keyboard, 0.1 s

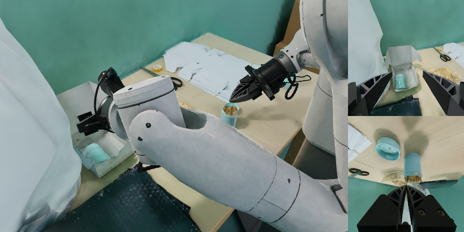R 179 518 639, -79 57 -21, 27 3 -96, 1. L -141 394 438, -44 57 69, 84 0 54, 80. Camera 616, 0 68 73, 100 0 0

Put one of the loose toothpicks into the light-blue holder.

R> f2 x1
